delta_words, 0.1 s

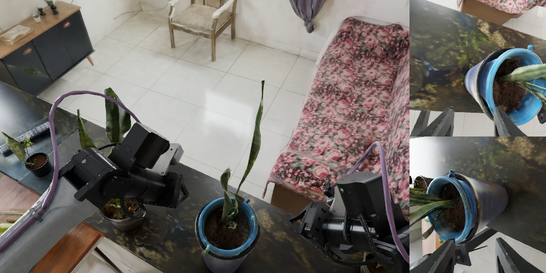R 180 604 282, -49 75 44, 73 63 -28, 33. L -76 591 357, 44 84 33, 88 -33 -33, 34. Camera 894, -2 75 66, 100 2 0

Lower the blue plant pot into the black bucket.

R right 1 down 6 near 8 tipnear 3 ccw 1 tipright 1 open 1 L right 3 down 7 away 8 ccw 1 tipleft 1 open 1
